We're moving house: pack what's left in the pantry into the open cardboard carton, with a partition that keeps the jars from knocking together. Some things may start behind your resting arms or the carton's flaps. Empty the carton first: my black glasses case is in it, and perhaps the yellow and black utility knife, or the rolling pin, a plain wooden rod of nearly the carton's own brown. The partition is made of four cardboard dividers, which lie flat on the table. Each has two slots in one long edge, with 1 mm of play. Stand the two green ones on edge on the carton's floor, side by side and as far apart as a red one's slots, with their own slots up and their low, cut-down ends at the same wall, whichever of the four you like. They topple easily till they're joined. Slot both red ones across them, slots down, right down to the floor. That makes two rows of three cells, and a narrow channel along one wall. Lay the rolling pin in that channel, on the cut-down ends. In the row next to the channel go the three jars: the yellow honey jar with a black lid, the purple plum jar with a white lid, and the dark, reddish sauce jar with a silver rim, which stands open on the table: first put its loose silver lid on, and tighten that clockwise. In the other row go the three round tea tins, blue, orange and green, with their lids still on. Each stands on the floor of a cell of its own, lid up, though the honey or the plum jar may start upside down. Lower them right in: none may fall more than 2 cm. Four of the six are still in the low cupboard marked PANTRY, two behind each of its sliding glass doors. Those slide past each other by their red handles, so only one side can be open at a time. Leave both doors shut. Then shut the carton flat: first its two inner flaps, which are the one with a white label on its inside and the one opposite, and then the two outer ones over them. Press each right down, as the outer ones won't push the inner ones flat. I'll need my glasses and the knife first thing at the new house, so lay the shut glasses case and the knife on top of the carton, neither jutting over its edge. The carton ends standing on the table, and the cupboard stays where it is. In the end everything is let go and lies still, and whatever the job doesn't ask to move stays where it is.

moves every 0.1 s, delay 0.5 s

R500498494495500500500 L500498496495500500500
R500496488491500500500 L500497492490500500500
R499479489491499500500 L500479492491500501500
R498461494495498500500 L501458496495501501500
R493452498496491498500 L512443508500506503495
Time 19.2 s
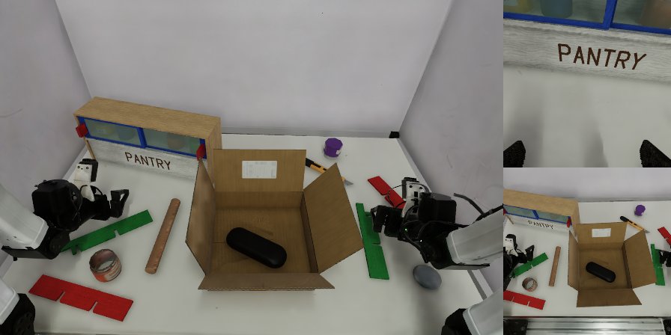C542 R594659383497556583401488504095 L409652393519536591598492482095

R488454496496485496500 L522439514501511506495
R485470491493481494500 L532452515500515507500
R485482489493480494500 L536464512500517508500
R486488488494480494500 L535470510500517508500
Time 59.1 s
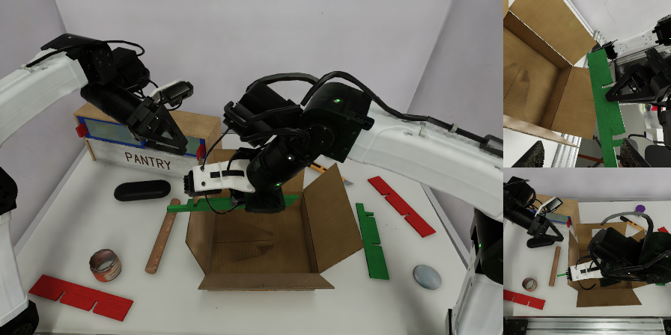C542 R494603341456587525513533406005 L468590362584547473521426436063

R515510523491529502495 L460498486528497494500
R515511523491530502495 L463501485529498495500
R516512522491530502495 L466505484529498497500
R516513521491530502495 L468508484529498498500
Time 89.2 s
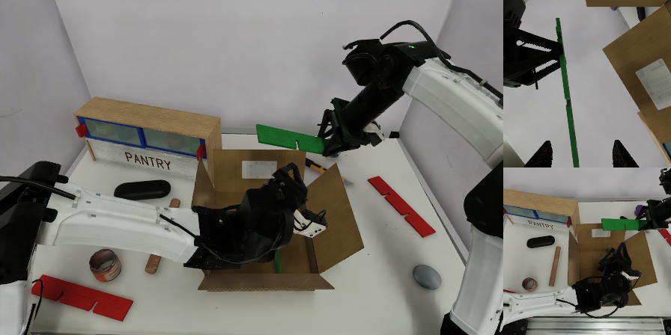C542 R540607386455587520488472595043 L519605362530510595446584509050

R491493484495499502490 L500485503502497493500
R491494483495499502490 L499489502502497495500
R491495483494499502490 L498494502501498498500
R491495483494499502490 L498500501
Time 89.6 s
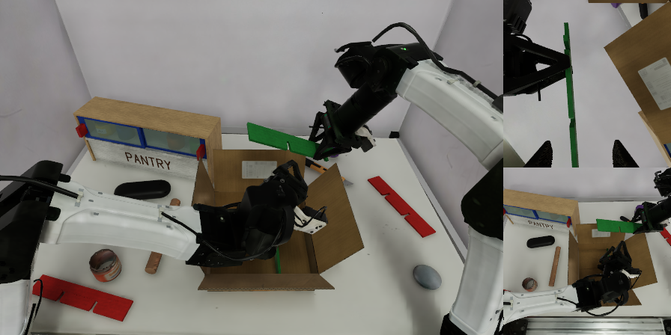C542 R536607383452586515489477597043 L519604363530509595447584509050

R494495485495499501490 L499502501
R496495486496499501490
R497494488496499501490
R498493488497500501490
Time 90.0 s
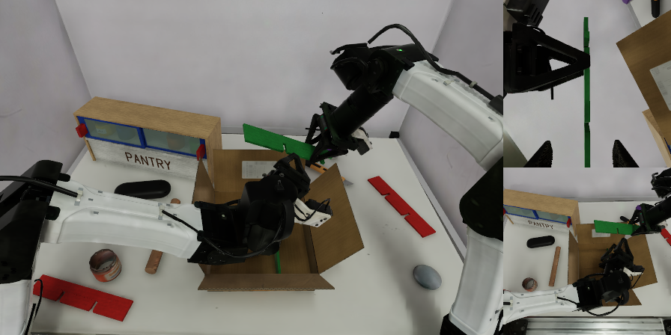C542 R533607381450586513489479597043 L519600363529505596453587510050

R498493488497500501490
R498493489497500501490
R499493490
R499492492
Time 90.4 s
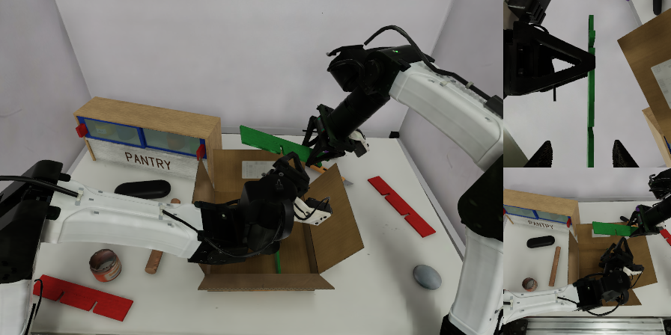C542 R532608380450586511488481597043 L519600364528505596452587509050

R500492496
R500491499
R500492501
R500493501
R500495501
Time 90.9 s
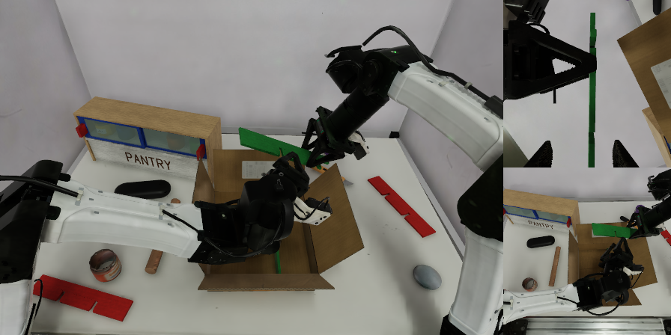C542 R532608378450586508488484598043 L519600364528505596452587509050

R500496500
R500496500
R501497500
hold
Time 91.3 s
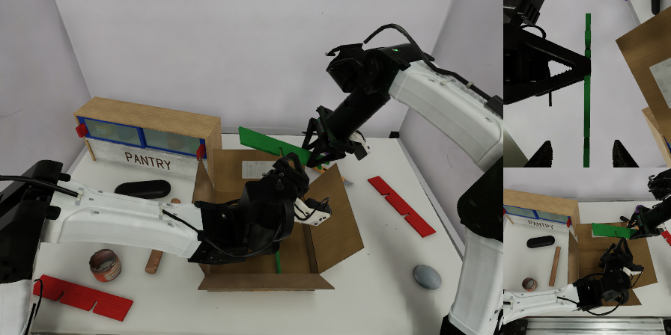C542 R531607377450586507488485598043 L519600364528506596451587509050

hold
hold
R500502501
hold
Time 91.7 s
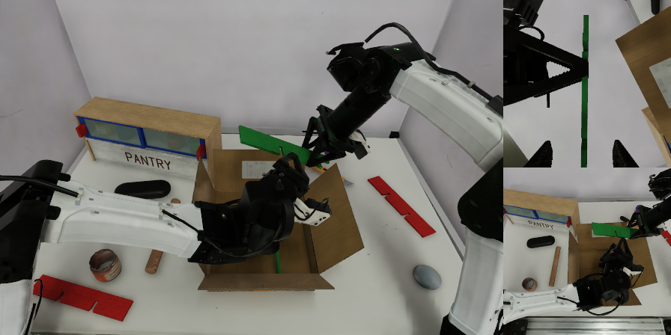C542 R531607377449586508488484598043 L519600364528506596451587509050

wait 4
L503499506500501500500
L506499512500502501500
L507499513
L506499513
L505499510
L505499508
L505499508
